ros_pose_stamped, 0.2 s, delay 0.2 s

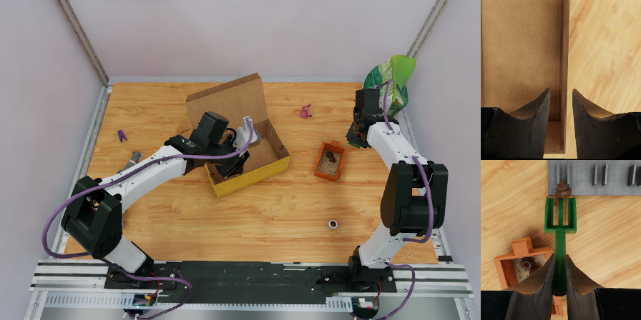R 410 -346 97, 52 -30 -80, -50 -87 0, 13. L 287 31 133, 27 -65 -71, -91 -42 5, 23. Camera -162 10 956, 50 2 -87, 1 -100 -1
right_pose: {position: {x: 0.4100, y: -0.3465, z: 0.0971}, orientation: {x: 0.917, y: -0.244, z: 0.305, w: 0.080}}
right_gripper: {position: 0.0128}
left_pose: {position: {x: 0.2872, y: 0.0309, z: 0.1329}, orientation: {x: 0.785, y: -0.489, z: 0.309, w: 0.224}}
left_gripper: {position: 0.0232}

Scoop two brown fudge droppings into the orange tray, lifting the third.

right_pose: {position: {x: 0.4122, y: -0.3494, z: 0.0950}, orientation: {x: 0.919, y: -0.240, z: 0.302, w: 0.079}}
right_gripper: {position: 0.0000}
left_pose: {position: {x: 0.2873, y: 0.0310, z: 0.1328}, orientation: {x: 0.785, y: -0.488, z: 0.309, w: 0.224}}
left_gripper: {position: 0.0240}
